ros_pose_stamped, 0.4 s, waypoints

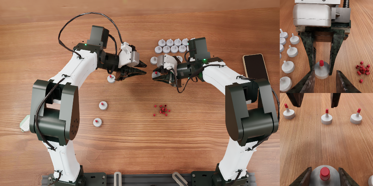R 382 -35 77, 8 87 -49, 100 -9 0, 32. L 378 14 142, -7 -92 -39, -100 7 0, 27. Camera 27 9 911, 32 2 -95, -1 -100 -3
right_pose: {position: {x: 0.3820, y: -0.0352, z: 0.0774}, orientation: {x: -0.636, y: -0.584, z: -0.374, w: 0.340}}
right_gripper: {position: 0.0317}
left_pose: {position: {x: 0.3777, y: 0.0141, z: 0.1421}, orientation: {x: 0.568, y: -0.612, z: 0.374, w: 0.404}}
left_gripper: {position: 0.0265}

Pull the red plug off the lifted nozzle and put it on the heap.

right_pose: {position: {x: 0.3764, y: -0.0333, z: 0.0781}, orientation: {x: -0.629, y: -0.581, z: -0.373, w: 0.357}}
right_gripper: {position: 0.0203}
left_pose: {position: {x: 0.3793, y: 0.0137, z: 0.1317}, orientation: {x: 0.579, y: -0.608, z: 0.365, w: 0.403}}
left_gripper: {position: 0.0262}
